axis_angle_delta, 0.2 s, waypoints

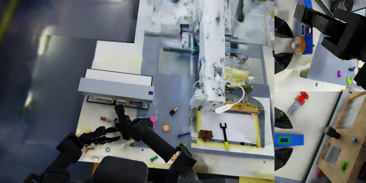R 424 77 39, 46 20 -86, 40 -92 0, 43. L 328 93 30, 31 -70 -64, -92 -40 0, 33. Camera 62 -41 1441, 37 2 -93, 9 -100 1

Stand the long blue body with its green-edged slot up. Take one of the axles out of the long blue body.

right position: 0.2 -0.2 -0.6; rotation: -0.98 0.15 0.13 0.4; gripper: 4.2
left position: 0.2 -0.4 -0.2; rotation: -0.61 -0.70 0.37 0.2; gripper: 3.3
